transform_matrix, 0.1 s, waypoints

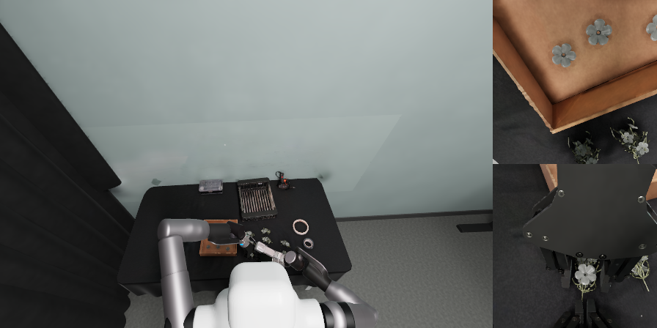R 325 -25 15, 30 68 -67, 91 -41 0, 3. L 337 -3 38, -11 -23 -97, 90 -44 0, 29. Camera -63 29 1277, 65 -1 -76, -3 -100 -1
right matrix: 0.276 0.913 0.300 0.325 0.611 -0.407 0.678 -0.025 0.742 -0.004 -0.671 0.015; gripper: 0.003
left matrix: 0.428 0.897 -0.113 0.337 0.866 -0.443 -0.233 -0.003 -0.259 0.001 -0.966 0.038; gripper: 0.029

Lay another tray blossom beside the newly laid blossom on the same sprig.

right matrix: 0.278 0.912 0.301 0.324 0.610 -0.409 0.678 -0.026 0.742 -0.005 -0.670 0.015; gripper: 0.000
left matrix: 0.430 0.896 -0.111 0.338 0.865 -0.444 -0.235 -0.002 -0.260 0.005 -0.966 0.039; gripper: 0.030
